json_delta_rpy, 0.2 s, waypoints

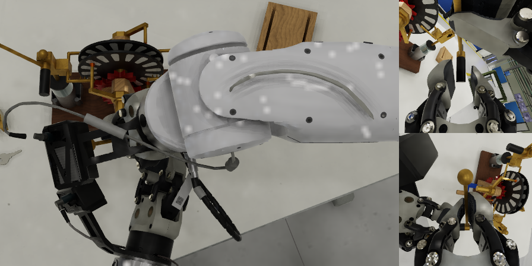R 438 80 252, 24 43 -87, 97 -4 25, 5. L 413 24 215, 87 -49 -1, -24 -45 86, 26. Camera 204 50 925, 30 -9 -95, -29 -96 0

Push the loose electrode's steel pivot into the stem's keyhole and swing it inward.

{"right": {"grip": 0.00}, "left": {"position": {"x": 3.2, "y": -1.8, "z": -1.0}, "rotation": {"roll": 0.2, "pitch": 0.0, "yaw": 0.0}}}
